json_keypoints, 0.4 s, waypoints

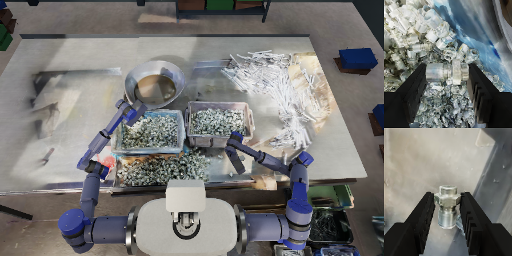R 391 -291 63, 12 -29 -95, -91 -40 1, 21. L 654 278 174, 34 -14 -93, 67 -66 34, 31. Camera -125 -7 1334, 52 -2 -85, -2 -100 1
{"right": {"points": [376.8, -257.0, 177.5, 409.8, -283.0, 63.3, 372.5, -299.5, 63.6]}, "left": {"points": [613.3, 295.6, 285.5, 670.8, 261.5, 182.7, 636.9, 295.0, 165.2]}}

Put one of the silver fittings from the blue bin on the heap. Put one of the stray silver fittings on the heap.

{"right": {"points": [376.0, -255.6, 180.3, 400.0, -285.4, 66.1, 381.8, -293.5, 66.1]}, "left": {"points": [612.0, 296.1, 288.1, 659.3, 272.3, 180.0, 646.0, 285.5, 173.1]}}
